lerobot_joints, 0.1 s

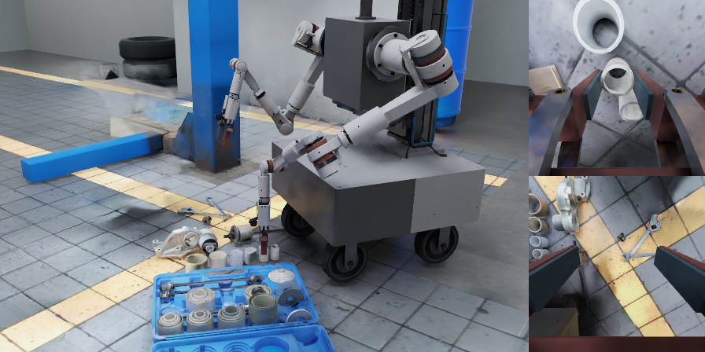R joints 113 -72 -80 -118 21 126 2, 396 -402 360, 28 1 -96, -1 -100 -1, 78. L joints 32 106 30 -59 -70 59 -66, 340 -45 51, 0 1 -100, -38 -92 0, 34. Camera 935 1620 980, -32 -88 -34, -94 34 0
{"right_j1.pos": 113.3, "right_j2.pos": -72.4, "right_j3.pos": -80.5, "right_j4.pos": -118.2, "right_j5.pos": 20.7, "right_j6.pos": 126.3, "right_j7.pos": 1.8, "right_grip.pos": 100, "left_j1.pos": 32.4, "left_j2.pos": 105.6, "left_j3.pos": 30.1, "left_j4.pos": -59.4, "left_j5.pos": -70.0, "left_j6.pos": 58.9, "left_j7.pos": -66.4, "left_grip.pos": 44}

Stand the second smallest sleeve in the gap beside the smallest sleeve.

{"right_j1.pos": 113.3, "right_j2.pos": -72.4, "right_j3.pos": -80.5, "right_j4.pos": -118.2, "right_j5.pos": 20.7, "right_j6.pos": 126.3, "right_j7.pos": 1.8, "right_grip.pos": 100, "left_j1.pos": 32.8, "left_j2.pos": 105.8, "left_j3.pos": 30.2, "left_j4.pos": -58.5, "left_j5.pos": -70.2, "left_j6.pos": 58.5, "left_j7.pos": -65.7, "left_grip.pos": 65}
